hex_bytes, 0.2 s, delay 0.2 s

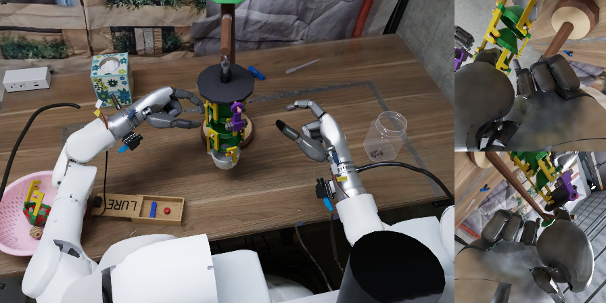R 125 642 605, -86 14 48, -49 -1 -87, 36, tips -80 -130 234, -78 -178 235, -35 -137 137, -14 -139 133, 0 -145 126. L -68 723 680, 86 49 -16, 18 0 98, 30, tips -81 139 215, -80 179 216, -43 145 119, -22 148 117, -5 154 112. Camera 968, 0 78 62, 100 0 0

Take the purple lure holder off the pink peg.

8008008008008008009FD8008008008008008008008008008008008008008008007DC80483D800800800B3B800800800800800800800800800800800800800800800
